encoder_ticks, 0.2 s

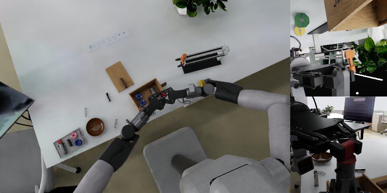R joints 50 42 -94 -74 67 -39 34, 440 8 152, 26 96 3, 97 -26 0, 25. L joints -77 55 113 -103 117 22 7, 436 3 218, 41 -90 -16, 91 39 13, 20. Camera 283 172 1120, 20 -9 -98, -41 -91 0
2613,2526,983,1210,2816,1602,2436,25,1170,2670,3332,878,3378,2293,2129,20

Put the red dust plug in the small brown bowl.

2613,2526,983,1210,2816,1602,2435,12,1151,2688,3326,850,3368,2272,2131,0
